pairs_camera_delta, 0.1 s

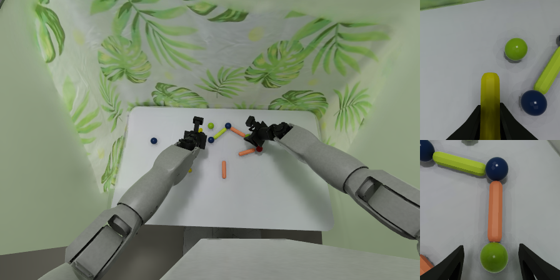R 189 -27 1018, -54 0 84, 52 -79 33, 54. L -54 -22 1004, 16 -25 96, 97 22 -10, 18. Base. Head 0 66. Camera 984, -1 -39 -92

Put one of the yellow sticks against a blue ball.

R: position x=+32 y=-12 z=-5 rotation rx=-0.5 ry=+1.5 rz=+0.2 grip=+1 | L: position x=+15 y=+27 z=-7 rotation rx=-0.5 ry=+0.3 rz=+0.1 grip=-7 | base forward=+0 left=+0 turn_left=+0.0
